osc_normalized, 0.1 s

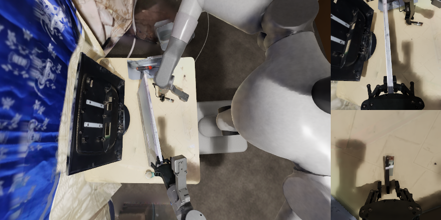R 346 -188 25, 0 1 -100, 37 93 1, 31. L 384 157 242, 34 -63 -69, -93 -13 -34, 12. Camera 355 61 839, -1 -20 -98, -100 7 0

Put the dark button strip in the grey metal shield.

[0.001, 0.002, -0.032, 0.000, 0.000, 0.000, 0.27, 0.000, 0.000, 0.000, 0.000, 0.000, 0.000, 1.00]
